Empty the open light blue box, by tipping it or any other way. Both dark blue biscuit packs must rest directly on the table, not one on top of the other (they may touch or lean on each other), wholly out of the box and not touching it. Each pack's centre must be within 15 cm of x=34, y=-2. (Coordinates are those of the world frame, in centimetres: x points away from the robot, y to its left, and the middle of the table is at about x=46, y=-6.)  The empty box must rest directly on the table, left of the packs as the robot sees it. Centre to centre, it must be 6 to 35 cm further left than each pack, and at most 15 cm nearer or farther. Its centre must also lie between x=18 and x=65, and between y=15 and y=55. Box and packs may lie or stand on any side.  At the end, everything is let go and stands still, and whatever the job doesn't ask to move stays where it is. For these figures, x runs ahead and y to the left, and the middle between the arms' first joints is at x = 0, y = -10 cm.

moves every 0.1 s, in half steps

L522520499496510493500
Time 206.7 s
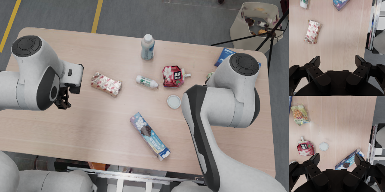C570 R559703315498600502491502400085e552620196 L436703324503600500494500400085e427620205

L546540498492518486500
L560552497491522482500
L572568498487526480500
L575576501485530476500
L569572502486528478500
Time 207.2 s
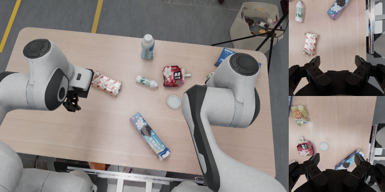C570 R559703315498600502491502400085e552620196 L446710322511599495479497402085e424618210

L570574503485528476500
L572574502485528476500
L567568503486526478500
L569570502486528478500
L572572502485528476500
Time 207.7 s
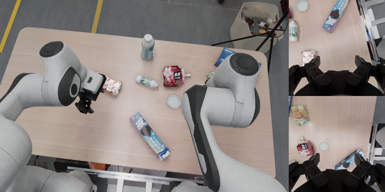C570 R559703315498600502491502400085e552620196 L459721322522596485462494408085e423614222

L567568503486526478500
L568570504484528479500
L572570507484528479500
L568564509487526480500
L570568512486528478500
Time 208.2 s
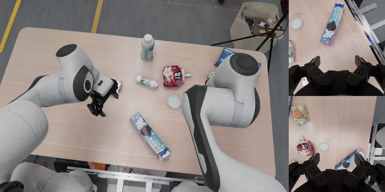C570 R559703315498600502491502400085e552620196 L470731320530592475448494415085e425612236

L572572511486528478500
L566568512487526480500
L567572512485528481500
L567572512487528480500
L566568510487526480500
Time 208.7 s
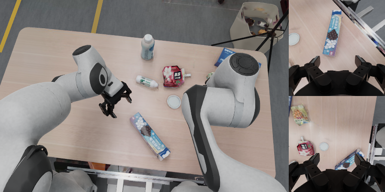C570 R559703315498600502491502400085e552620196 L483742320536585462432496427085e433613254

L550552509488518486500
L542544507489516488500
L540536506490514490500
L539530504491514487500
L537528501492512489500
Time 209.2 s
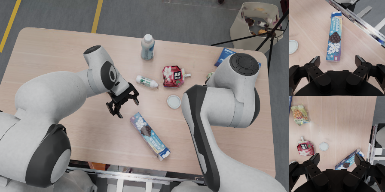C570 R559703315498600502491502400085e552620196 L489749321537581455425498434085e440615265

L532526501492510489500
L530526500493510490500
L528524501493508490500
L526522502494508492500
L526522502494508492500
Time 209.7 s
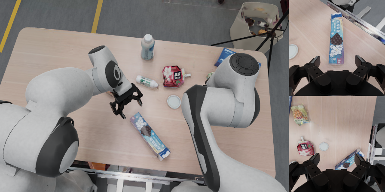C570 R559703315498600502491502400085e552620196 L492752321538579452422499437085e442617270

L523520501494506492500
L519516501494504494500
L515514499494502494500
L513510500495502496500
L511508499495502496500
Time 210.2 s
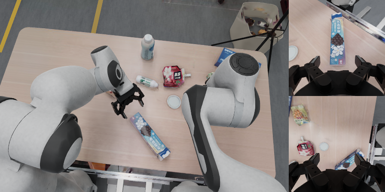C570 R559703315498600502491502400085e552620196 L494753321538578450421499439085e444618272

L511508499495502496500
L511508499495502496500
L509510500
L507508501
L503506501
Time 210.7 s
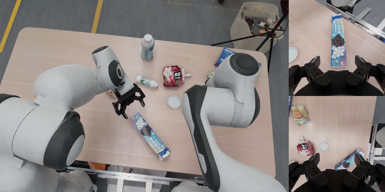C570 R559703315498600502491502400085e552620196 L495754321539577449420499439085e445619274

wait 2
L498496501
L498494501
L497496499
L497496499
L497496499
L497496499
L499496498
L499496498
L499496498
L499496498
L504524486
L510550476
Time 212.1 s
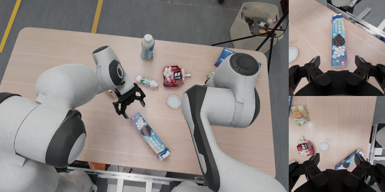C570 R559703315498600502491502400085e552620196 L496755321539576448421500439085e445620275

L514572467
L513586466
L513586470
L508568482
L508558489
